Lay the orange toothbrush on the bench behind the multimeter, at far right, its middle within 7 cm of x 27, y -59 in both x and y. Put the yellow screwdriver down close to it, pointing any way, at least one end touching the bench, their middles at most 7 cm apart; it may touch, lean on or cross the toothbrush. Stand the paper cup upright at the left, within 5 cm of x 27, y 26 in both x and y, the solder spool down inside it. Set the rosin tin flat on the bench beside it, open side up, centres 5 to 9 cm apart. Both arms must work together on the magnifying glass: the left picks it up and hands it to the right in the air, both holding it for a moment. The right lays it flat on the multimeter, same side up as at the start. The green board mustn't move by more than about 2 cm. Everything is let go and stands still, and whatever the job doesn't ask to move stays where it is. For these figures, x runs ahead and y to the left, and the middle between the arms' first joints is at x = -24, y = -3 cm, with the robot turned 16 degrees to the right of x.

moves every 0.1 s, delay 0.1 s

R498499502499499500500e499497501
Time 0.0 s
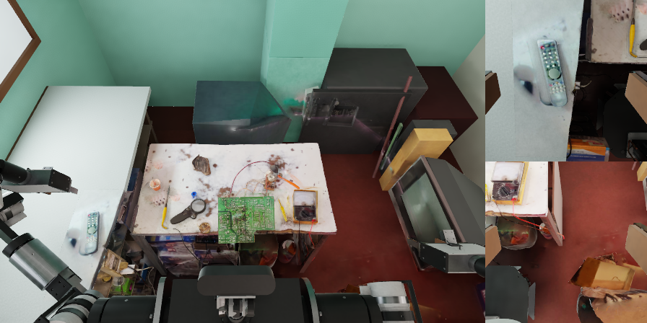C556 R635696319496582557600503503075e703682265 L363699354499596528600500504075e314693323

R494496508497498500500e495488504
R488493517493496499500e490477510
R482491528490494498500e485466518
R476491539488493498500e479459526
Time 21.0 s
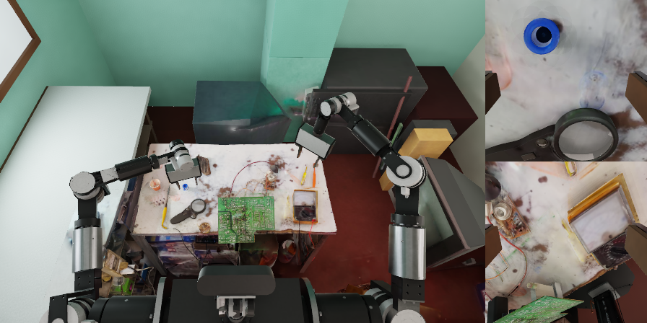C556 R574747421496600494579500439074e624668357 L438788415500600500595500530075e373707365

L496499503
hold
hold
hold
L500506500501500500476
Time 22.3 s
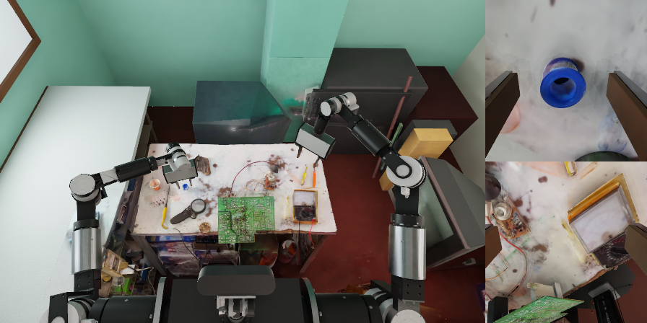C556 R574747421496600494579500439074e624668357 L437797416500600501595499530052e371711365

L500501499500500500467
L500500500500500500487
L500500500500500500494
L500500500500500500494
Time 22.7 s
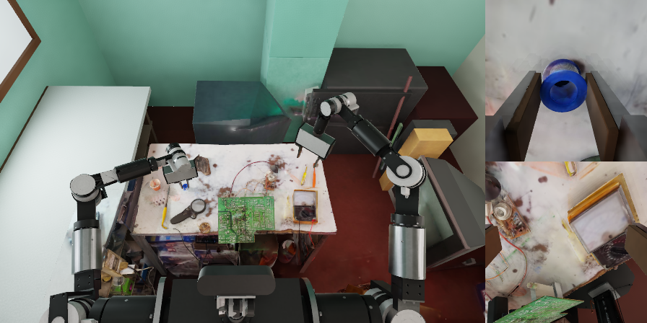C556 R574747421496600494579500439074e624668357 L437798416500600501595500530025e371710365

L500500500500500500494
L498492500500500500504
L497485500
L489475501
L480468501
L487480501
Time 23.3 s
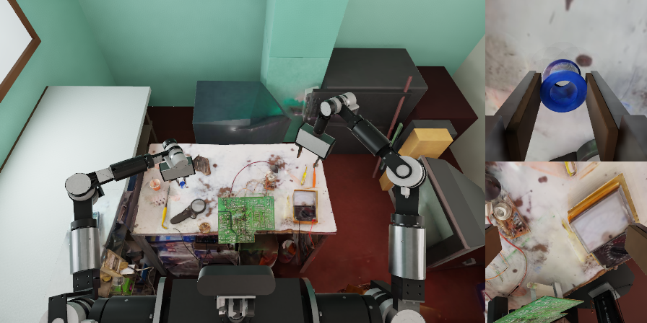C556 R574747421496600494579500439074e624668357 L432788416500600500595500530025e369707364

L497494501
hold
hold
L491499501500502500500e495500499
L469495503500506501500e478499494
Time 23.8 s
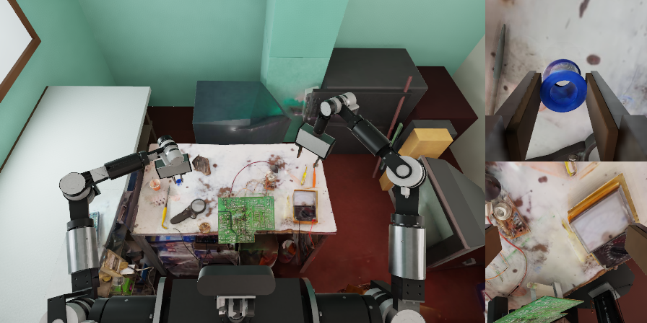C556 R574747421496600494579500439074e624668357 L430786416500600500596500529025e363705362

L447491505500509501500e462499488
L437490503500510500500e454500483
L441491500500509499500e456501482
L461494499500505499500e471501487
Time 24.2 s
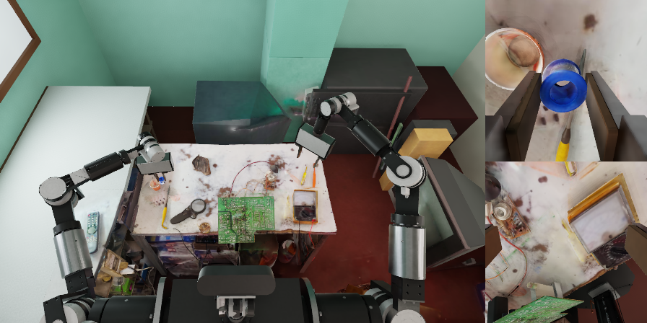C556 R574747421496600494579500439074e624668357 L406783416500600500599500514025e351705357

L484498500e490500495
L497499500
hold
hold
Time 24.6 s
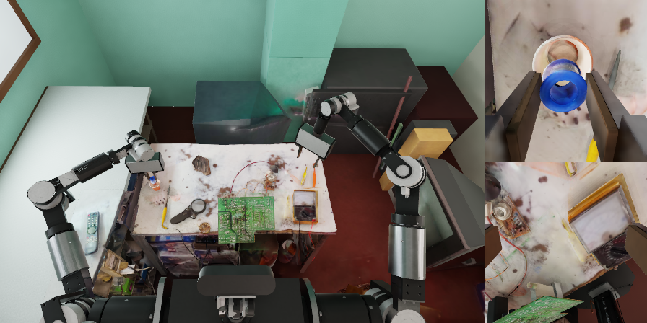C556 R574747421496600494579500439074e624668357 L402782416500600500599500513025e346705354

hold
L500505500
L500510499
L500512499499500501500
L499511500
L500511500
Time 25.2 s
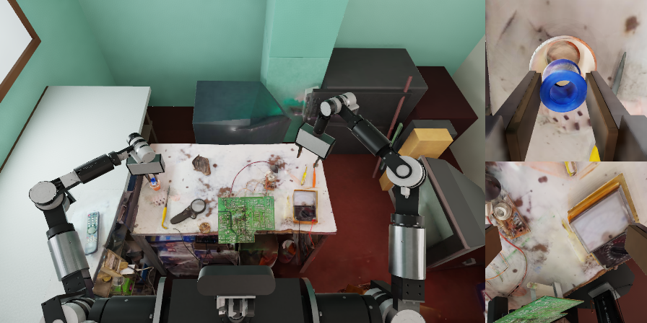C556 R574747421496600494579500439074e624668357 L402786416500600500599500513025e346707355

L500512500
L500510500
L500507499
L500504499500500500540
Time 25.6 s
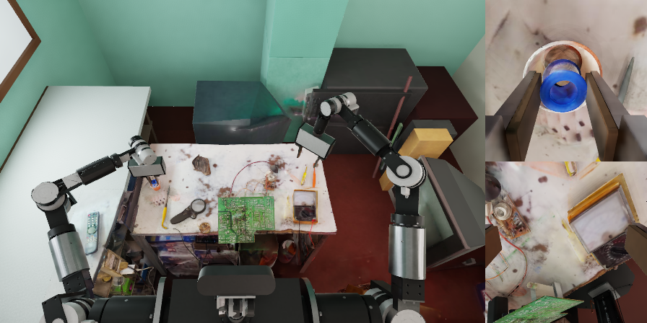C556 R574747421496600494579500439074e624668357 L402790416500600500599500513025e346709355

L500501500500500500540
L500500500500500500528
L500500500500500500508
hold
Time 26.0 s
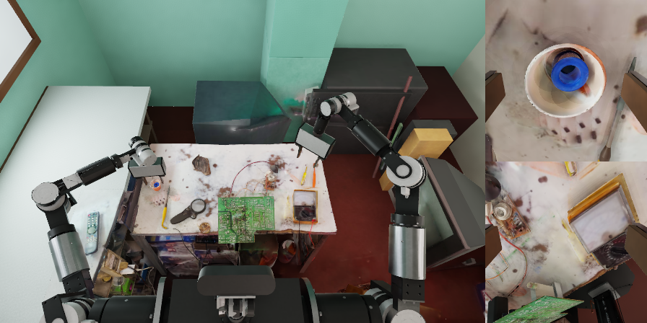C556 R574747421496600494579500439074e624668357 L402791416500600500599500513072e346709355

hold
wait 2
L500505500
L500510500
L499512500
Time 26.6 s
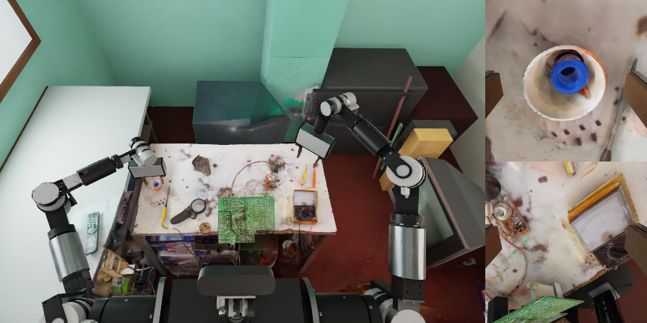C556 R574747421496600494579500439074e624668357 L402793416500600500599500513072e346710355

L499511500
L500506500500500500469
L500502500500500500469
L500501500500500500488
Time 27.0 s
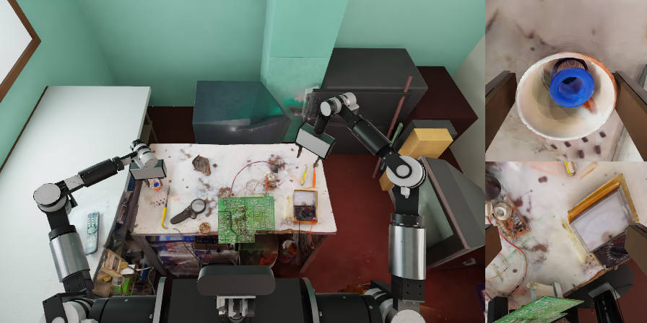C556 R574747421496600494579500439074e624668357 L402795416500600500599500513048e346712355

L500500500500500500493
L500500500500500500493
L500500500500500500493
L500492498
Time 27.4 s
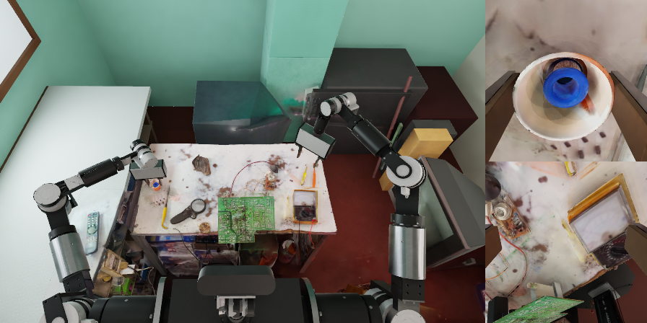C556 R574747421496600494579500439074e624668357 L402795416500600500599500513048e345711355

L500485497
L499475489
L498467480
L499479488
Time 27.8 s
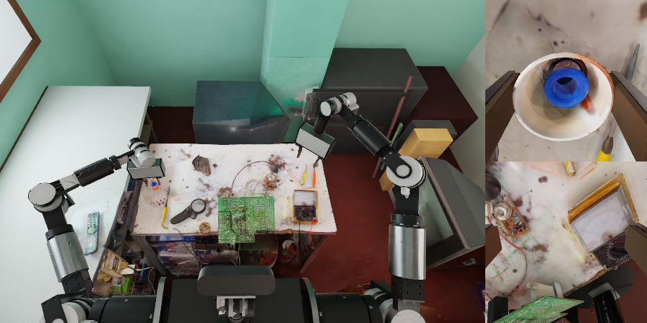C556 R574747421496600494579500439074e624668357 L402786411499600499599501513048e344708354

L500495498
hold
hold
L500500498500502500490e498500499
L499501491500509500490e494500497
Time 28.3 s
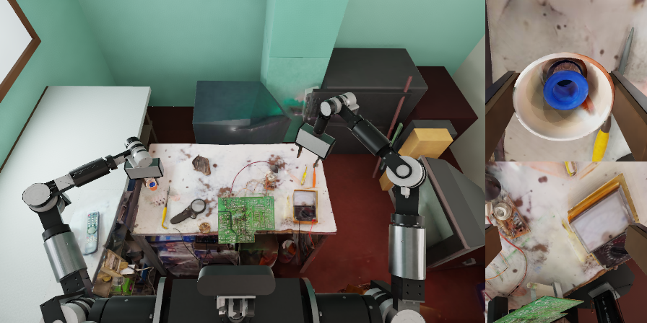C556 R574747421496600494579500439074e624668357 L402784410500600500599501512048e341706352

L498502482500517500504e489501494
L498503474500524500500e485501491
L498504468500529500490e482501489
L497504464500532500490e480501487
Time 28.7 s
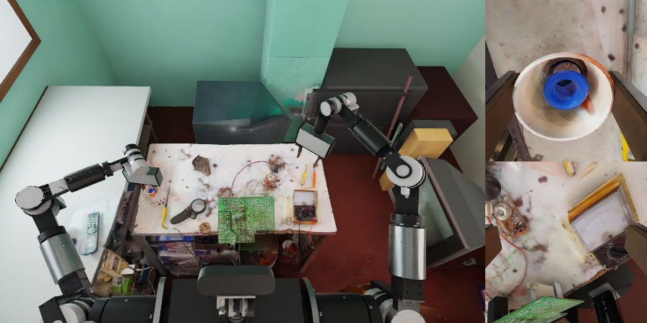C556 R574747421496600494579500439074e624668357 L401786399499600500597501477048e336706348

L496504461500533500504e479502486
L496504461500532499500e480502485
L496503463500530499490e482502486
L496502468500525500490e485502488
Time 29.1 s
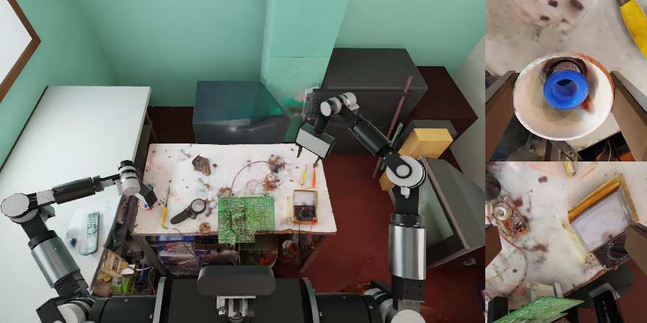C556 R574747421496600494579500439074e624668357 L400788383500600500575500433048e328707343

L497502476500519500504e489502491
L498501486500512500500e493501494
L499500495500504500490e497500498
hold
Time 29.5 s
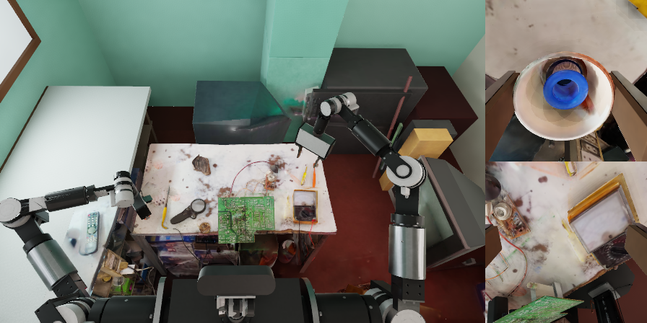C556 R574747421496600494579500439074e624668357 L400788376500600500561500421048e325708340

L500500500500500500504
hold
L500500500500500500490
L500506500
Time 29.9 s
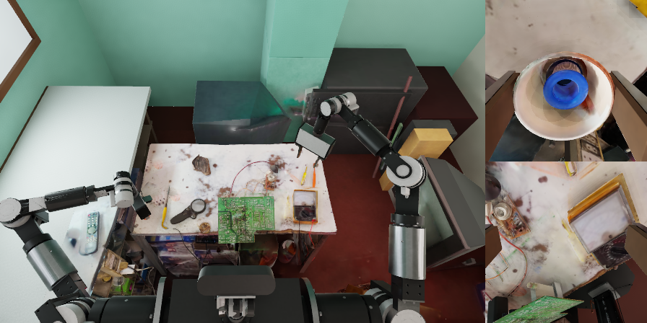C556 R574747421496600494579500439074e624668357 L400788376500600500561500421048e325708340

L500511500500500500504
L500513499
L500514499500500500490
L500508500e498515500
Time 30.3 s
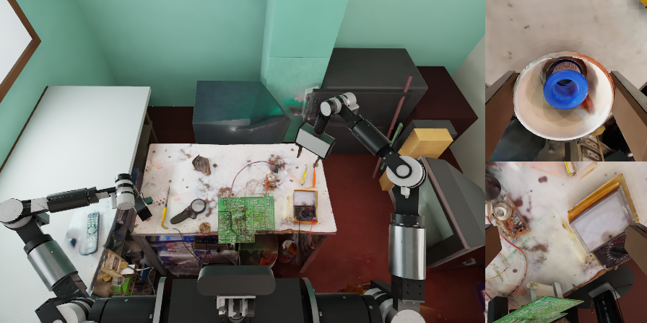C556 R574747421496600494579500439074e624668357 L400793376500600500561500421048e324711340

L500505500500500500504e498515500
L501507499
L500504499500500500518
L500501500500500500518
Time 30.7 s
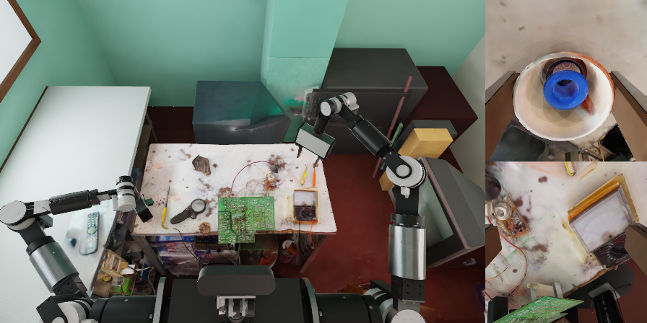C556 R574747421496600494579500439074e624668357 L400795376500600500561500421058e324714340

L500500500500500500508
hold
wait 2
L500492500
L500484500
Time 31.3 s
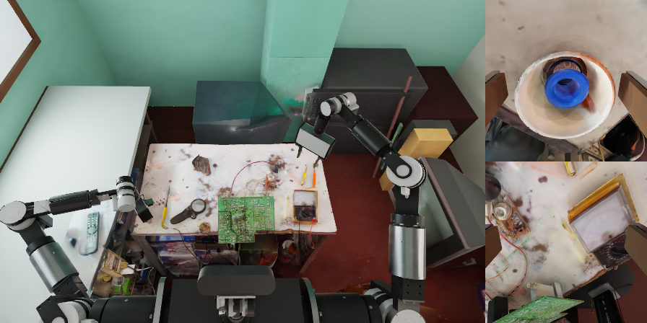C556 R574747421496600494579500439074e624668357 L400794376500600500561500421066e324713340

L500475501
L500468501e500492499
L500480501e500498499
L501496500
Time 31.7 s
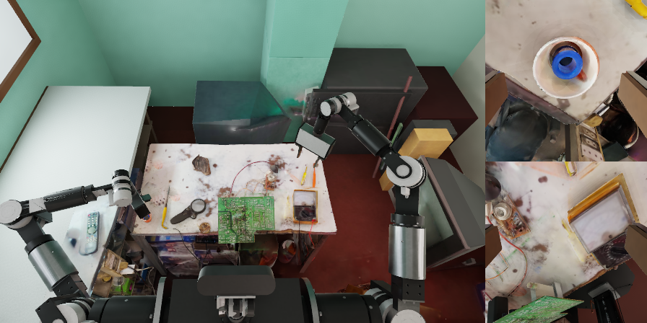C556 R574747421496600494579500439074e624668357 L400784376500600500561500421066e324711340

hold
hold
L509502502502500498500e503499502
L533508504506501495500e510497508
L557512502509502491500e518495515
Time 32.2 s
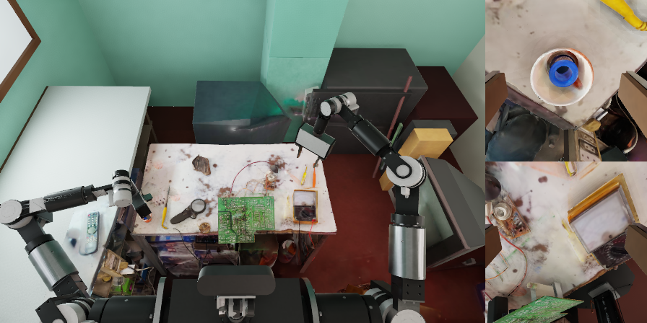C556 R574747421496600494579500439074e624668357 L406785377504600505561501420066e326712342

L568513495509503487500e521494516
L563510488507504487500e519494514
L541506488503504492500e514496509
L518505491500502496500e508467501
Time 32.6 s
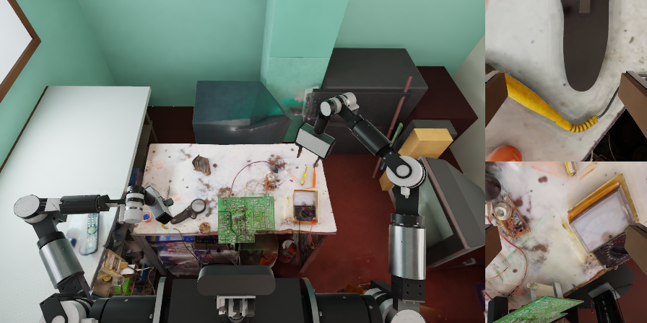C556 R574747421496600494579500439074e624668357 L431789375521597514557500418066e332718347

L503501498e503447497
Le501436496
Le501432496
Le501432496
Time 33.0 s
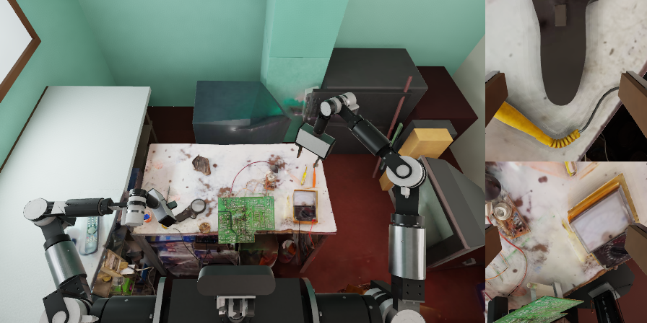C556 R574747421496600494579500439074e624668357 L432790374521597515557500418066e335722349

L502503500499500501500e504491503
L503510500497501504500e511471507
L499514501496501507500e517457509
L496510503497500506500e514464505
L497504503e506483502
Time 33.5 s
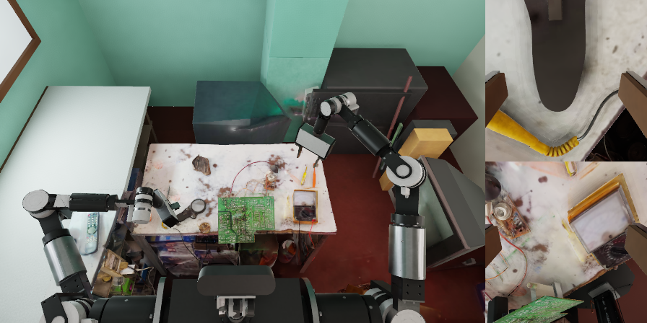C556 R574747421496600494579500439074e624668357 L432795374515598510556500417066e338713351

hold
hold
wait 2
L500505500500499500500
L500510499500498499500
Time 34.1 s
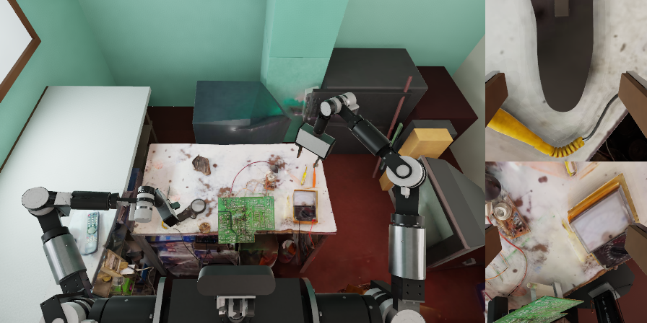C556 R574747421496600494579500439074e624668357 L432795375514599510557500418066e339711352

L501512499
L500512500
L500509500e500519502
L500507500e500520501
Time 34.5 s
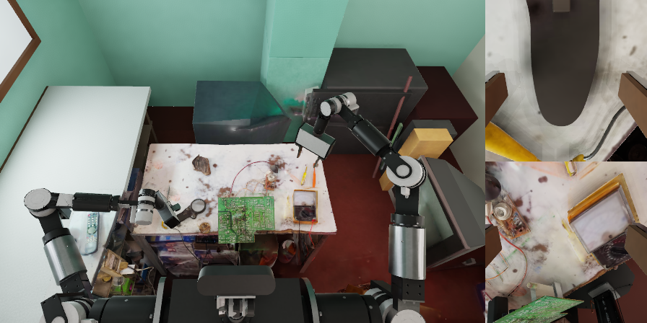C556 R574747421496600494579500439074e624668357 L432800375515598510557500418066e339714352

L501505499500500500460
L501502500500500500460
L500500500500500500472
L500500500500500500483
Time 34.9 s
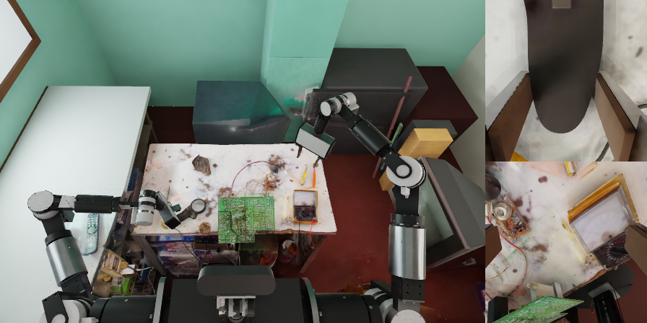C556 R574747421496600494579500439074e624668357 L432801375515598510557500418034e339718352

L500500500500500500483
L500500500500500500483
L500492501
L499484502
L498474512
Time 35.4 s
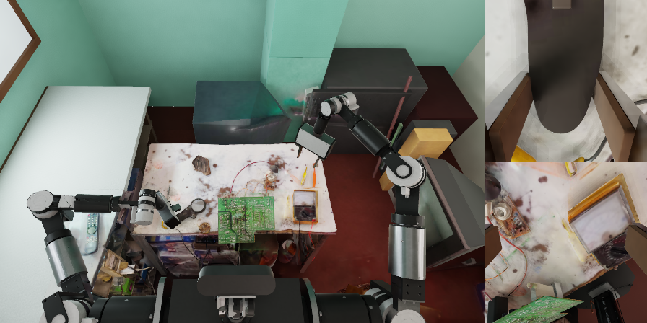C556 R574747421496600494579500439074e624668357 L432798375515598510557500418034e339717352

L497468521e500490499
L498480514e500498500
L501495503
hold
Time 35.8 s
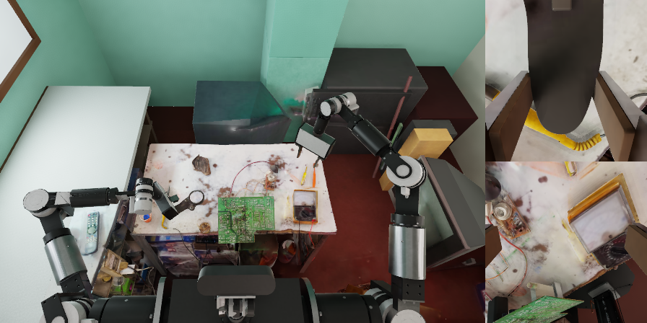C556 R574747421496600494579500439074e624668357 L431790380515598510557500418034e339713352

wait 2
L504497503e505497503
L517490510500499501490e519488510
L534479518500498501490e538477517
L550469522500497501490e554468519
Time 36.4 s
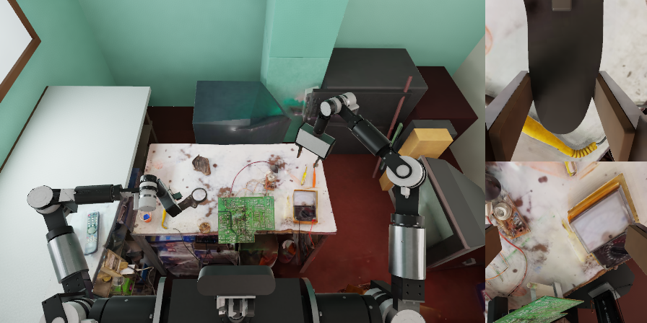C556 R574747421496600494579500439074e624668357 L438785384514599510559500419034e349708355

L563461522500497501490e568460518
L574455517500497501490e577455512
L579453509500497500490e582455503
L580455501501497500490e581458494
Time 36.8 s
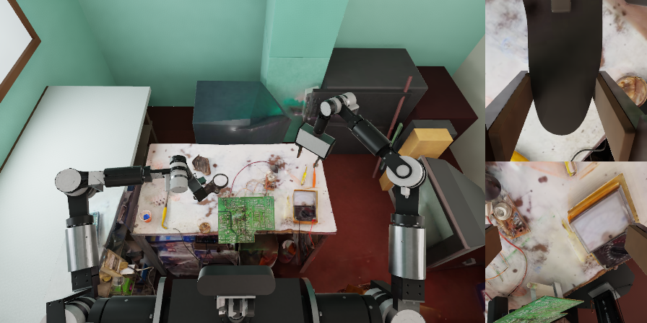C556 R574747421496600494579500439074e624668357 L468767392513599510563499422034e377692360

L575460494501498500490e576464488
L566468489501498499490e565471484
L551477488e550479484
L530487492e530489489
